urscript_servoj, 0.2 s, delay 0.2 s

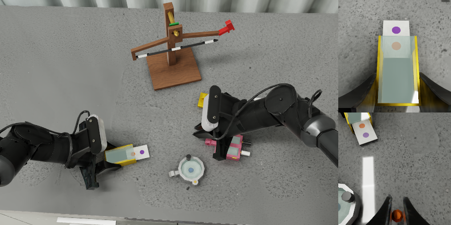R joints 19 99 -63 56 50 -95, 301 -33 53, 6 69 -72, 99 -11 -3, 10. L joints 2 80 -37 -51 54 109, 240 175 20, 18 -59 -79, -95 -30 1, 40. Camera -1 -5 715, 46 7 -88, 6 -100 -4
servoj([0.3339, 1.7343, -1.0920, 0.9768, 0.8801, -1.6608]) # right
rq_move(229) # right
servoj([0.0278, 1.3955, -0.6523, -0.8896, 0.9494, 1.9014]) # left
rq_move(153) # left

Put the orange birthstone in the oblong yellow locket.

servoj([0.6010, 1.9517, -1.4337, 0.9411, 0.9883, -1.6547]) # right
rq_move(255) # right
rq_move(255) # left
